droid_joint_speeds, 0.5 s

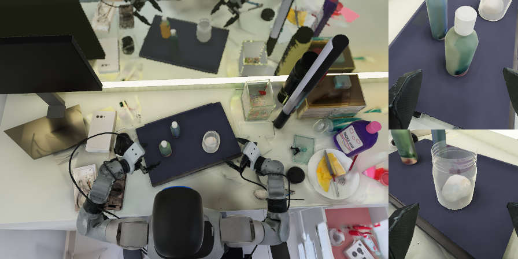R joints -1 -42 -18 -19 31 30 60, 275 -163 89, 55 77 -32, 81 -59 -2, 82. L joints -16 57 16 -40 -50 67 -40, 262 116 102, 49 -71 -52, -81 -58 3, 75. Camera -11 -30 1036, 36 -1 -93, -3 -100 -1

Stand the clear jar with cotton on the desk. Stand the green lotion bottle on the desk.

[0.01, 0.00, 0.00, 0.00, 0.00, 0.00, 0.01, 0.00, 0.00, 0.00, 0.00, 0.00, 0.01, 0.00, 0.00, 0.10]
